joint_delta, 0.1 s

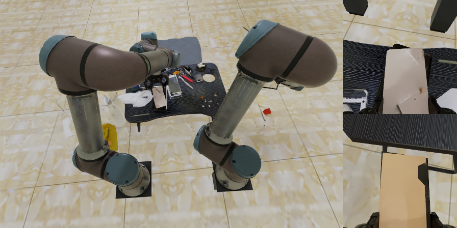R joints 50 -66 115 -129 -82 38, 483 -415 -1, -3 20 -98, 98 20 1, 71. L joints 66 -66 103 -103 -104 -32, 462 103 59, -44 -6 -90, -20 98 3, 63. Camera -172 47 930, 49 -1 -87, -6 -100 -2

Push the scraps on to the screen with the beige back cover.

R500500500500500500490 L497474478540489474490
